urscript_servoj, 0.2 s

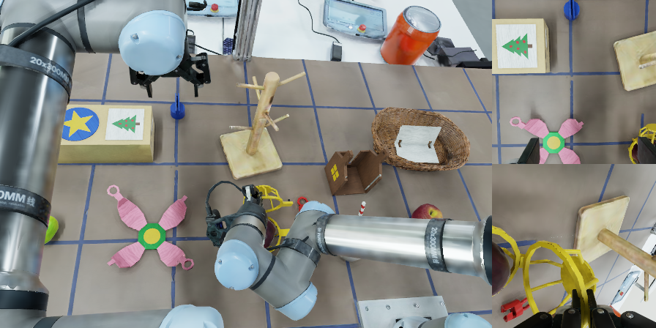R joints 145 -70 120 -155 -140 -52, 365 26 151, 71 -31 -63, 70 30 65, 9. L joints -90 -88 -87 -91 87 -1, 494 232 386, 5 -5 -100, 2 -100 5, 88. Camera 1 199 954, 49 -16 -86, -8 -99 14
servoj([2.5384, -1.2257, 2.0951, -2.7078, -2.4490, -0.9063]) # right
rq_move(230) # right
servoj([-1.5654, -1.5411, -1.5194, -1.5805, 1.5249, -0.0175]) # left
rq_move(0) # left

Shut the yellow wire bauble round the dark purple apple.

servoj([2.6027, -1.1648, 2.1536, -2.8775, -2.5858, -0.8635]) # right
rq_move(255) # right
